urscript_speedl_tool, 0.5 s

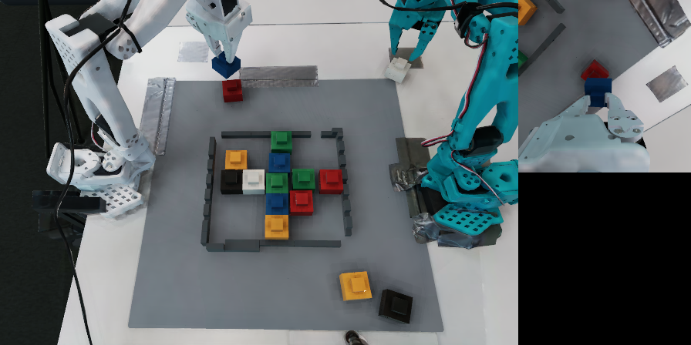R -67 374 378, 6 100 6, -75 0 67, 15. L 228 407 400, 3 100 1, -89 2 45, 21. Camera 463, -2 91 42, 100 2 0

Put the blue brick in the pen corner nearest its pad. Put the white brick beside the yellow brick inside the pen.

speedl(in_tool([0.000, 0.000, 0.000, 0.00, 0.00, 0.00]), a=5) # right
rq_move(255) # right
speedl(in_tool([-0.004, 0.003, 0.003, 0.01, 0.01, 0.04]), a=5) # left
rq_move(204) # left
